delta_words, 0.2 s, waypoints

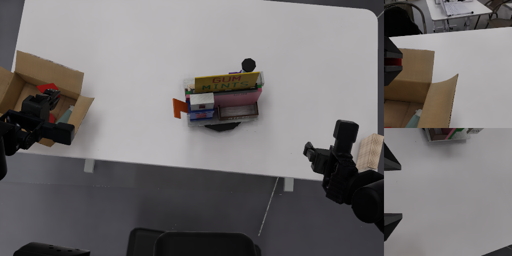R 353 1241 229, 2 86 51, 99 6 -14, 57. L -383 1215 374, 22 68 70, -17 73 -66, 10. Camera 1420, 0 97 23, 100 0 0

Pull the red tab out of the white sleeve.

R right 36 down 7 near 6 tipnear 2 cw 1 close 1 L left 30 down 6 away 17 tipnear 5 ccw 4 tipleft 2 close 10
